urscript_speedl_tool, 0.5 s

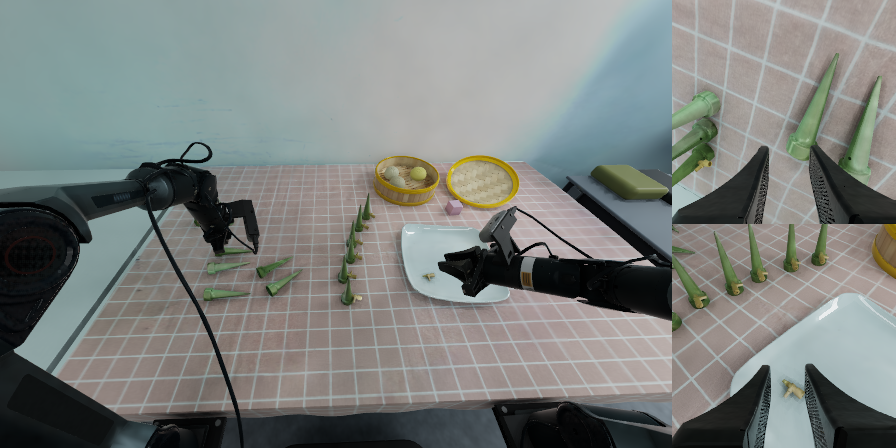R 243 414 280, -56 60 57, 71 1 70, 23. L -291 440 379, -21 94 27, 30 33 -90, 27. Camera 515, 0 72 69, 100 0 0

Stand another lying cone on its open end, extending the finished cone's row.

speedl(in_tool([0.000, 0.000, 0.000, 0.00, 0.00, 0.00]), a=5) # right
rq_move(195) # right
speedl(in_tool([0.010, 0.004, 0.027, -0.24, -0.16, 0.27]), a=5) # left
rq_move(181) # left
